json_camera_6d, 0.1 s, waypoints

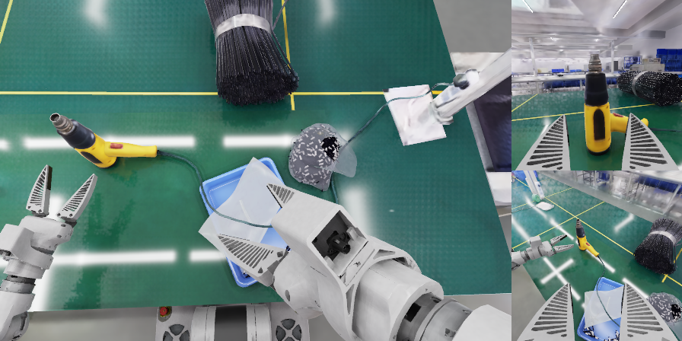R -7 63 406, -52 -20 83, 69 -68 26, 89. L -454 11 714, 17 -90 40, 98 19 -1, 103. Camera 834, 5 -32 -95
{"right": {"position": [-0.007, 0.063, 0.406], "rotation": [-0.510, -0.707, -0.490, 0.687, -0.678, 0.263], "gripper": 0.089}, "left": {"position": [-0.454, 0.011, 0.714], "rotation": [0.065, -0.399, -0.915, 0.983, 0.185, -0.010], "gripper": 0.103}}

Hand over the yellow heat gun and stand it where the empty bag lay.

{"right": {"position": [-0.007, 0.063, 0.406], "rotation": [-0.512, -0.709, -0.485, 0.692, -0.675, 0.257], "gripper": 0.090}, "left": {"position": [-0.456, 0.012, 0.713], "rotation": [0.061, -0.402, -0.914, 0.984, 0.179, -0.013], "gripper": 0.104}}
